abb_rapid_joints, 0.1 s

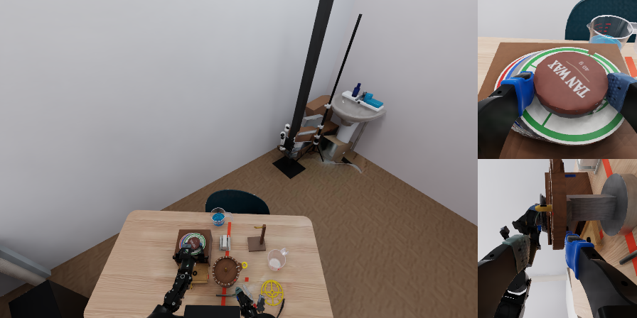R joints -31 7 -1 84 89 38 -17, 184 -69 123, 85 52 -7, -6 -4 -100, 35. L joints -7 -24 26 84 -30 21 -1, 376 160 154, 95 3 -30, 3 -100 0, 66. Camera -54 -70 1204, 71 1 -71, 2 -100 1
T_ROB_R: MoveAbsJ [-30.7,7.4,-0.6,84.0,89.4,38.5,-16.9], vmax, fine, tool0;
T_ROB_R: g_MoveTo 34.8;
T_ROB_L: MoveAbsJ [-6.8,-24.1,26.1,83.8,-30.4,21.4,-1.0], vmax, fine, tool0;
T_ROB_L: g_MoveTo 65.7;

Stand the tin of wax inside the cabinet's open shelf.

T_ROB_R: g_MoveTo 35.6;
T_ROB_L: MoveAbsJ [-4.3,-25.2,25.8,87.8,-30.2,22.8,0.0], vmax, fine, tool0;
T_ROB_L: g_MoveTo 24.8;
